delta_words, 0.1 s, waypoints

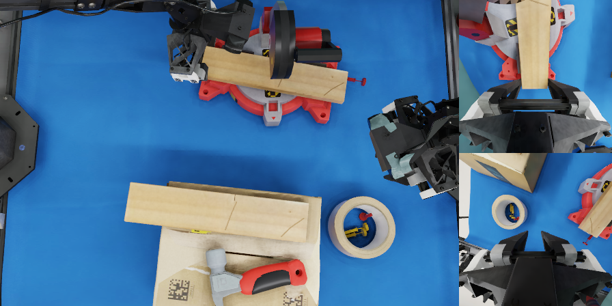R 270 669 138, -25 96 -12, -30 4 95, 32. L -39 726 350, 27 96 -6, -20 0 -98, 60. Camera 784, 1 97 23, 100 -1 0

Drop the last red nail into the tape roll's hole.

R away 40 tipnear 1 cw 5 tipleft 2 open 1 L near 3 tipaway 0 close 15
